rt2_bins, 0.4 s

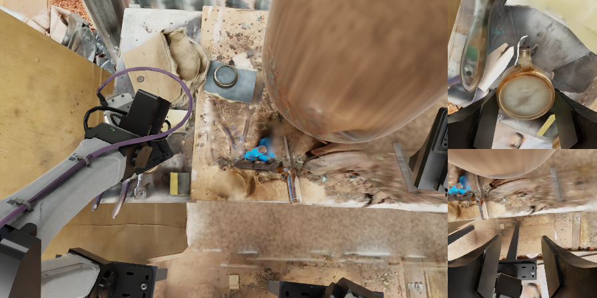R 222 -281 317, 63 -1 -78, -1 -100 0, 49. L 258 186 35, 35 23 -91, 56 -83 1, 62. Camera 55 1 778, 32 2 -95, 11 -99 1

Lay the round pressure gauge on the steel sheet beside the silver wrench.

0 128 128 128 128 128 128 109 129 128 128 128 127 129 35
